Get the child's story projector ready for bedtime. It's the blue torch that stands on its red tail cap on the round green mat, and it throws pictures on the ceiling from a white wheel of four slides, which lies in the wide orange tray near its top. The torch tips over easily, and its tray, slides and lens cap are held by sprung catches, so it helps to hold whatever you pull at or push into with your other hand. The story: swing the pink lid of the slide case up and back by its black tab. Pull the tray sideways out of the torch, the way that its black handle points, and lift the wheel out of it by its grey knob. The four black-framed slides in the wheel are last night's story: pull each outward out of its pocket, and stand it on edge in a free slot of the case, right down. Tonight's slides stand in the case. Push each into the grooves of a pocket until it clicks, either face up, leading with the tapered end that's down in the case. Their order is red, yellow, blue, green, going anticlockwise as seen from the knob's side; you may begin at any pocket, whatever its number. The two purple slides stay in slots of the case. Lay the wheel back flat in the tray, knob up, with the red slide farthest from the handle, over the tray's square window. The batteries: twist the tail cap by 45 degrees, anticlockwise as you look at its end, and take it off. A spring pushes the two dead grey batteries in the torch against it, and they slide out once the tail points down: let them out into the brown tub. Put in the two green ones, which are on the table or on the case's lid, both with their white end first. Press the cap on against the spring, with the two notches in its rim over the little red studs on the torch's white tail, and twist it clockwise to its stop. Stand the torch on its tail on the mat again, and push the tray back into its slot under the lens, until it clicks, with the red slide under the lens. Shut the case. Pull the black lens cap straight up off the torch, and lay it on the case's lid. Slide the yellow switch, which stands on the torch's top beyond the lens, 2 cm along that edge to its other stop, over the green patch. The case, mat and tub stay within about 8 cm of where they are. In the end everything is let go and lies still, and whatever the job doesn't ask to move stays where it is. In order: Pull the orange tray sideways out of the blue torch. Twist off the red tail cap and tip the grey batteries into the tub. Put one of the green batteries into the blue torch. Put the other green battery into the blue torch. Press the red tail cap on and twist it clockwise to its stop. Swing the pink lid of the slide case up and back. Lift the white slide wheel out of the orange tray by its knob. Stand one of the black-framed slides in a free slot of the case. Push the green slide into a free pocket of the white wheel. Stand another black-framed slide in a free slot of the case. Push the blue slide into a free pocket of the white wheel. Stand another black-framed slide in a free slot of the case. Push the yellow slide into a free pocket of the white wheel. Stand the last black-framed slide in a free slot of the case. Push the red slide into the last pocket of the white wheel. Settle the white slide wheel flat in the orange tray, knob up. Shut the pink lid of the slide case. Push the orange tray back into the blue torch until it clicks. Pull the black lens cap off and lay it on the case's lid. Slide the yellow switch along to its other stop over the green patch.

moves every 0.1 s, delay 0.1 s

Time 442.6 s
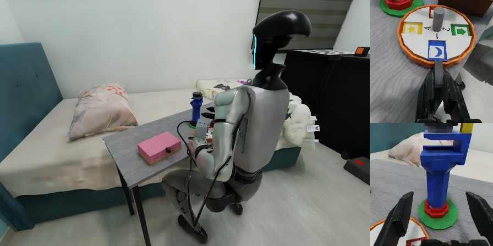C529 R524593449412506547547500588075e605573437 L522615410526550583595500470010e519577328

L499489500
L499483500
L499483501
L497482501501503502491
L493483500500505503491
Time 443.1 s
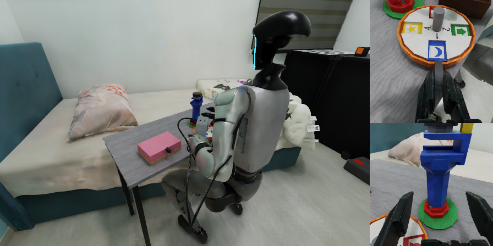C529 R524593449412506547547500588075e605573437 L521611409525552582595501470010e518576328

L490483499500506505491
L493485501501504503491
L491487501501504503491
L489488501501505503491
L485487500500506504491
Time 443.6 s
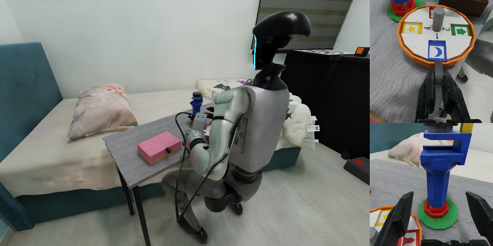C529 R524593449412506547547500588075e605573437 L518607408528556578593506463010e514573327

L484487500500506504491
L483488499500506504491
L485490500500505504491
L485488501500504503491
L485486502500503502491
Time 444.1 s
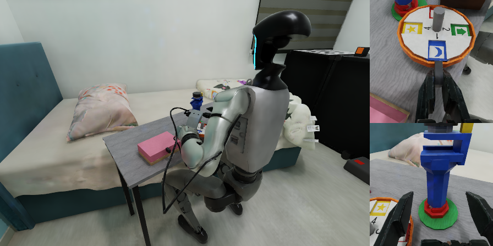C529 R524593449412506547547500588075e605573437 L512604407532559574589509455010e508570328

L483486501
L483486501500502501491
L483486502500502501491
L482485502499503502491
L482486502
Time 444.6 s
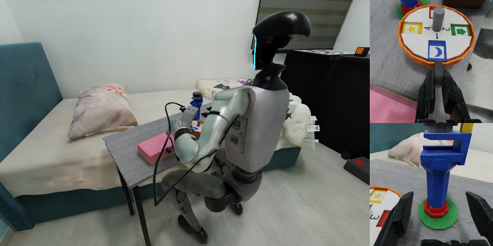C529 R524593449412506547547500588075e605573437 L506600406534561571587509451010e504568330

L486489501
L487487503
L487484504502500499491
L485482504
L484481504502500498491
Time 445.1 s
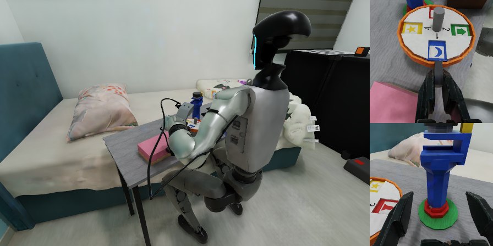C529 R524593449412506547547500588075e605573437 L502596406536561570586508450010e501566331

L484481504
L484480505502499498491
L484480504
L488484504
L489483504503499498491
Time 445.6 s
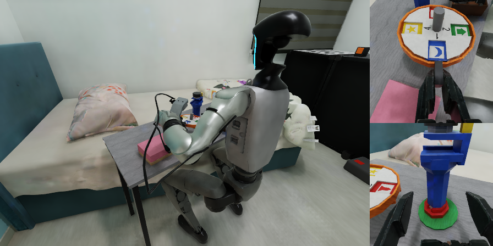C529 R524593449412506547547500588075e605573437 L498591407537560571586505450010e498564333

L490481506504499497491
L488478507505498496491
L487477507505498496491
L488477506505498496491
L488476506505498496491
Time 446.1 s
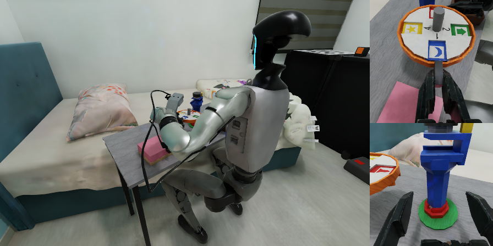C529 R524593449412506547547500588075e605573437 L495586409540555573587501451010e497563335

L488476506505498496491
L490481505504498498491
L493487503503499500491
L495490502
L495490502503500501491
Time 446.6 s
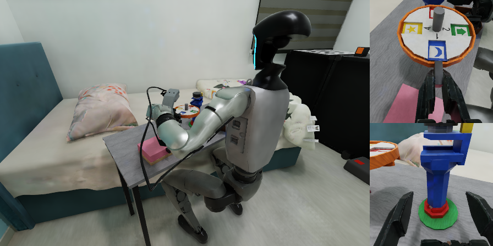C529 R524593449412506547547500588075e605573437 L493582410541552575588498453010e496563336

L495490502503499501491
L495490502503499501491
L496490503503499501491
L496491502503500501491
L497491502503500501491
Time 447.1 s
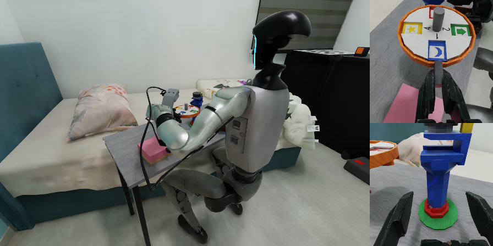C529 R524593449412506547547500588075e605573437 L493582410541552575588498453010e496563336

L496491502503500501491
L496491503503500501491
L496491503503500501491
L496491502503499501491
L496491502503500501491
L496491503503500502491
L497491503503500502491
L496491503503499502491
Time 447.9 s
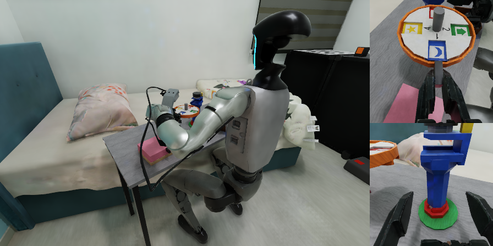C529 R524593449412506547547500588075e604574438 L493582410541552575588498453010e496563336

L496491502
R495501502e496502501 L497491502
R485504508501500500500e488505503 L496491502
R472505516501499499500e477509505 L496491502
R465505522e471509506 L496491502
R465504523499500499500e471507505 L496491502
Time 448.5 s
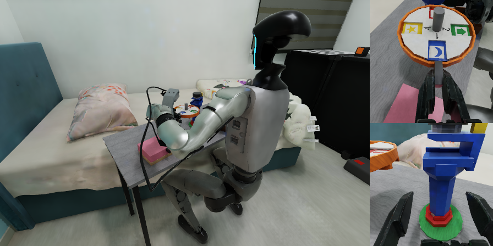C529 R516593452411505545545499589075e599575438 L493582410541552575588499453010e496563336

R475502518e478504503 L496491502
R488501512e489501502 L496491502
R496499507 L496492502
R498498503 L497493502
R498497501 L498495502
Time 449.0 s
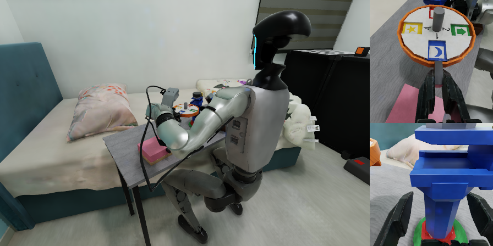C529 R510595456411506546546500589075e593577439 L492581410540551576588500453010e496562336

R498497501 L499496502
R498497501 L499496501
R498497501 L499496501
R498497501 L499496501
R498497501 L499497501
R498498501 L499497501
R499498501 L499497501
L499497501
L499497501
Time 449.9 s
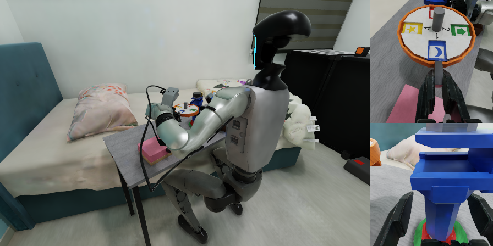C529 R510594456411506546546500589075e593577439 L492580410540551576588500453010e495562336

L499497501
L499497501
hold
hold
R500500501500500500460
R500500501500500500460
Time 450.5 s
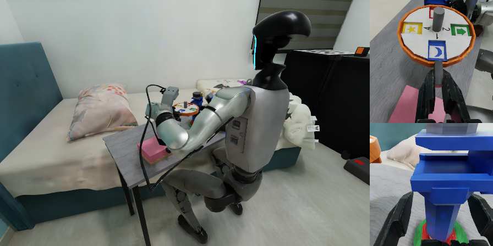C529 R510594456411506546546500589063e593577440 L492580411540550576588501453010e495562336

R500500501500500500460
R500500501500500500460
R500501500500500500461
R500500500500500500461
R500500500500500500461
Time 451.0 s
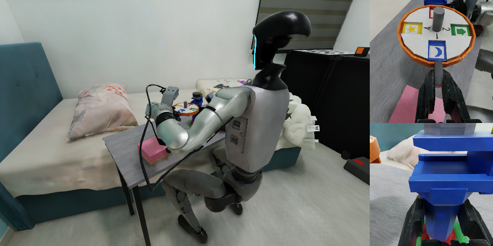C529 R510594456411506545546500589040e593577440 L492580411540551576588501453010e495562337

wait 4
L504499507499500499491e497501505
L512497519e493502514
L516497523498500498491e492503518
L515502513498501497491e496503511
L508504504498500498491
L504504500
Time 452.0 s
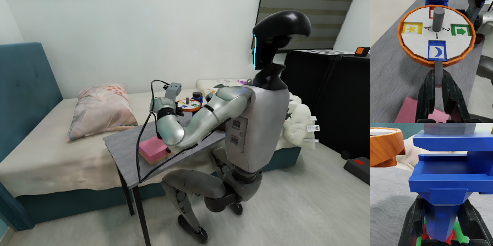C529 R510594456411506545546500589040e593577440 L495578417540551576589499454010e493563341

L504502500
L503502500
L503502500
L503502500
L503502500
L503502500
L503502500
L503502500
L502501500
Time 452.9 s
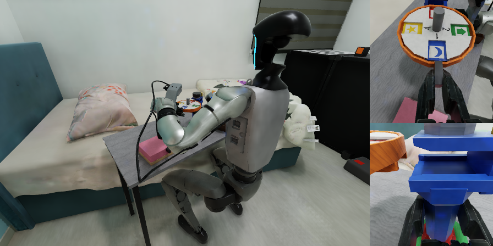C529 R510594456411506546546500589040e593577440 L496578417540551576589499454010e493563341

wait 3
L501502502
L502503505
L504502508
L503501510
L504501510
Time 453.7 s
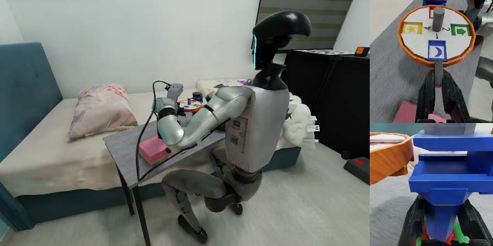C529 R510594456411506546546500589040e593577440 L497579419541551576589498454010e493563343

L504501510
L505501510
L505501511
L504500510
L504499509
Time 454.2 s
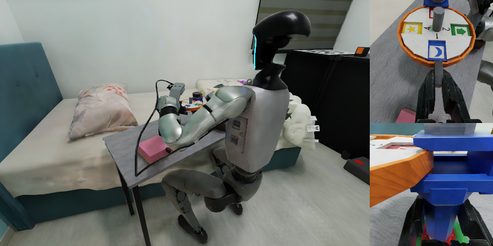C529 R510594456411506546546500589040e593577440 L499579423541551576589498454010e492564346

L503499509
L503500509
L503500508
L502500507
L502500507
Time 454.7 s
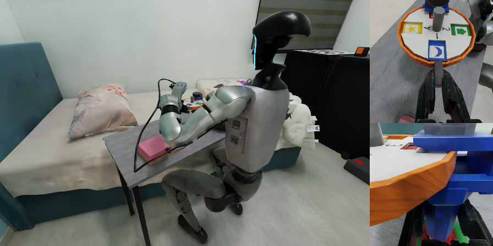C529 R510594456411506546546500589040e593577440 L501579427541551576589498454010e491565349

L502500506
L502499506
L502499506
L502500506
L502500505
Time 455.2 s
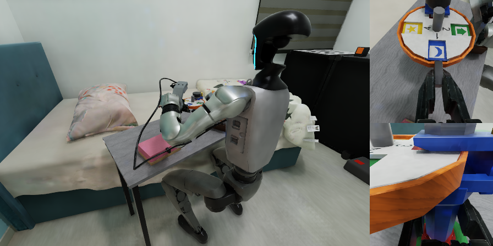C529 R510594457411506546546501589040e593577440 L502579428540551576589498454010e491565351

L501500504
L501499504
L501499504
L501499505
L501500505
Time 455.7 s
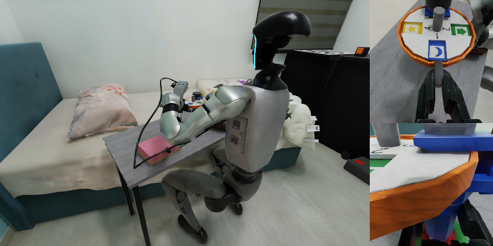C529 R510594457411506546546501589040e593577440 L502579429540551576589498454010e491566352

L501500505
L502500504
L502499504
L501499504
L501499504
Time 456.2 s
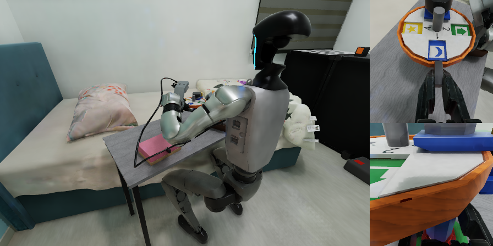C529 R510594456411506546546500589040e593577440 L503579431541551576589498454010e491566353

L501499504
L501500504
L501500504
L501500503
L501500503
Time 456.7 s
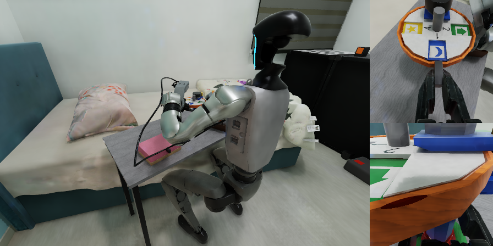C529 R510594457412506546546501589040e593577440 L503579431541551576589498454010e491566354

L501499503
L501499503
L501500503
L501500503
L501500503
L501499503
L501499503
L501499503
L500500503
L500500503
L501500503501501500540
L501499503501500500540
L500499502501500500540
L500499502501500500522
L499499501500500501508
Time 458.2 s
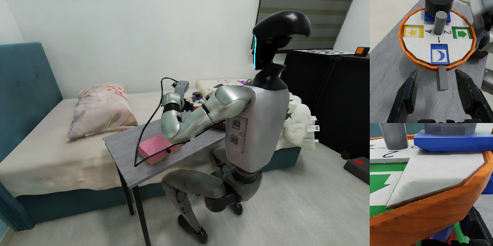C529 R510594456411506545545500589040e593577440 L504579432541550576589498454059e491566354

hold
hold
hold
hold
L499494501
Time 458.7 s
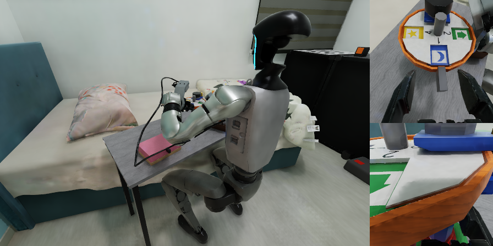C529 R510594456411506546546500589040e593577440 L504579432541550576588498453060e491566355

L499488501
L500484500
L500482499
L500485499
L502487504501501499500
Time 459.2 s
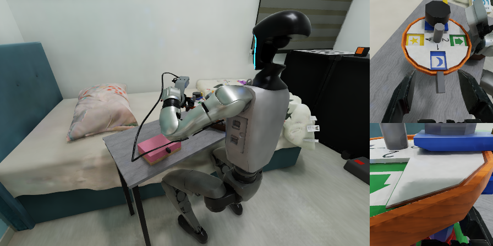C529 R510594456411506546546500589040e593577440 L503573432541551576589499453060e490564357

L504488508
L505488511
L505491511500501499500
L506493511
L506495511
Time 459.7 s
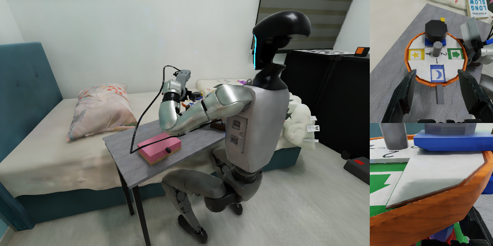C529 R510594456411506546546500589040e593577440 L505567436542549576587501452060e488561362

L506498510499501498500
L505499509
L504500509
L504499509
L503500508500500500500
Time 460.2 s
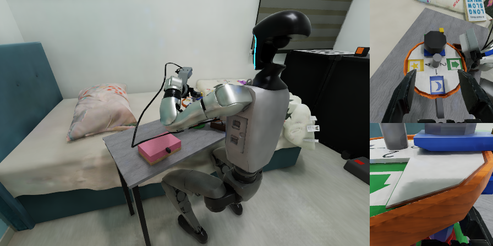C529 R510594456411506546546500589040e593577440 L508566441544549576587499450060e488560366

L502500507
L502500507500501500500
L501499507
L502499506
L502499505
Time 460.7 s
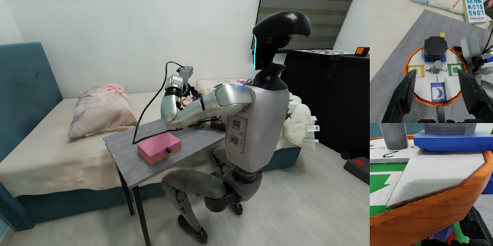C529 R510594456411506546546500589040e593577440 L509565443544549575586499450060e489560369

L502499505
L501500505
L501500504
L501500504500500500500
L501500504
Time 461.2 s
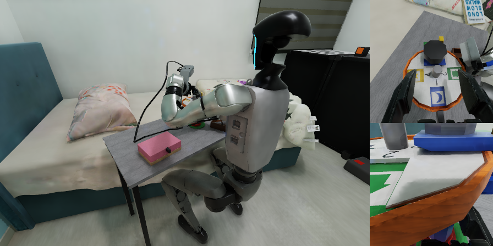C529 R510594456411506546546500589040e593577440 L510565444545549575586499449060e489560371

L501500504
L501499504
L501499504
L501499504501500500500
L501499504
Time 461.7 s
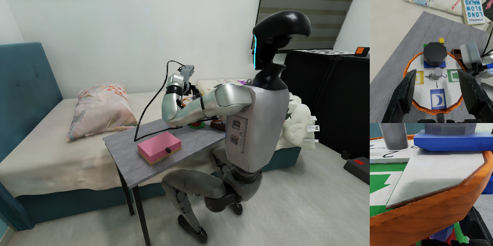C529 R510594456411506546546500589040e593577440 L510565445545549575586499449060e489559372

L501499504
L501499505
L501499505
L501499504
L500499502
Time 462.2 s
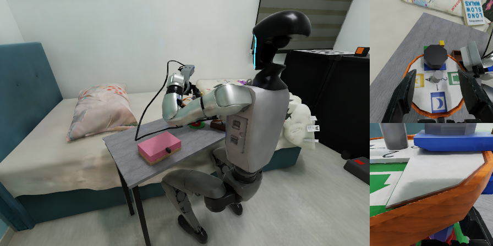C529 R510594456411506546546500589040e593577440 L511565446545548575586499449060e489559373

hold
hold
hold
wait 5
L505507511e505504508
L517520530501499499500e514511521
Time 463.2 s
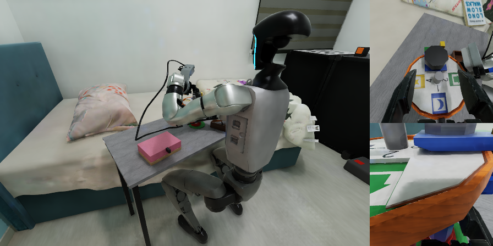C529 R510594456411506546546500589040e593577440 L511565448545548575586499449060e491560374

L523526536501499500500e518513526
L515519523e512508516
L503509508
L499502501
hold
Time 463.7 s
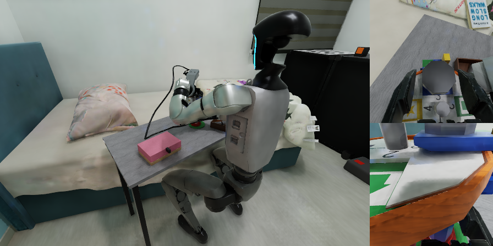C529 R510594456411506546546500589040e593577440 L517571457544547576586500450060e494563380

hold
L500500500500500500460
L500500500501500500460
L500500500501500500460
L500500500500499500460
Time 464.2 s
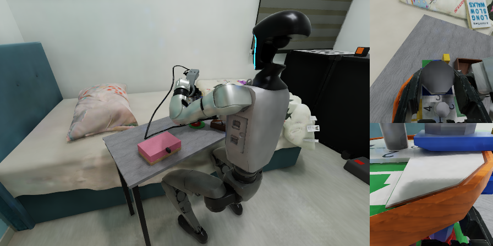C529 R510594456411506546546501589040e593577440 L517571457545547576586500450042e494563380

L500500500500499500460
L500500500500499500460
hold
hold
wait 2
L500497500
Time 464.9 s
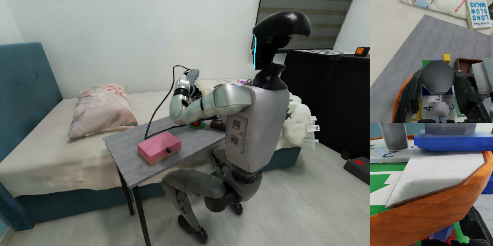C529 R510594456411506546546501589040e593577440 L517571457544547576587500450042e495563380

L500495500
L500493500
L499490500
L499488500
L499487500
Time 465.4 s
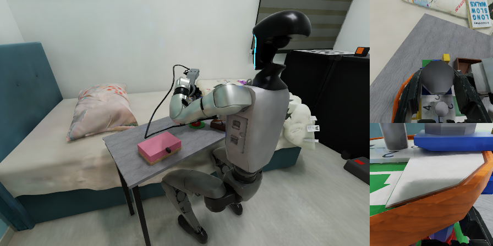C529 R510594456411506546546501589040e593577440 L517571456543549576587499451042e494562381

L499482501
L500478501503501501490
R501501502 L500474502504501501490
R502502503 L500470502506502500490
R501500502 L501477502505502500490
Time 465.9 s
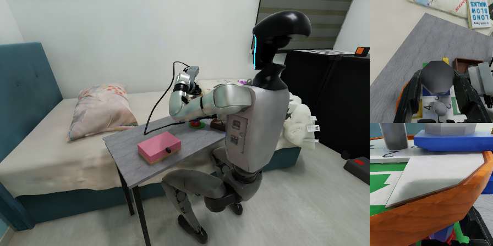C529 R509594456411506545545501589040e593577440 L516564457543548577587501451042e494560382

R501500502 L501493499
R501500502 L500498499
R501500502 L500498499
R501500502 L500498499
L500498499
L500498499
L500498499
hold
L500498499
hold
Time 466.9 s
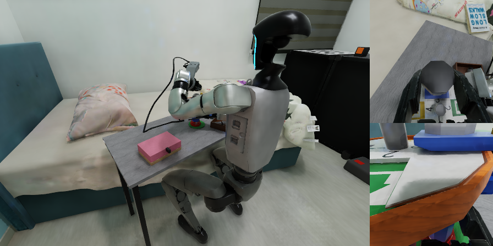C529 R510594456411506545545501589040e593577440 L516563457543547577587501450042e493558382

hold
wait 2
L495499497501499498490
L491498493503498496490
L487497490505498494490
L489495489506499494490
